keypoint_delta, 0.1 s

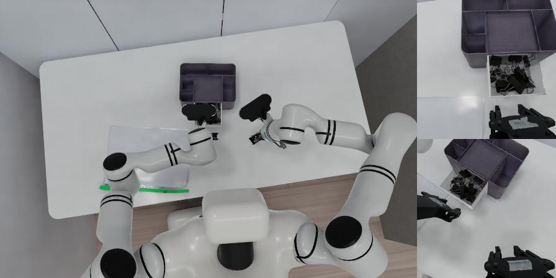R 165 1059 202, -9 99 13, 82 0 57, 31. L -13 1129 213, 1 97 24, 100 0 -1, 42. Camera 1183, 0 98 17, 100 0 0

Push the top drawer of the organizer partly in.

R500500500504500503496500498 L499501509504500501495500501
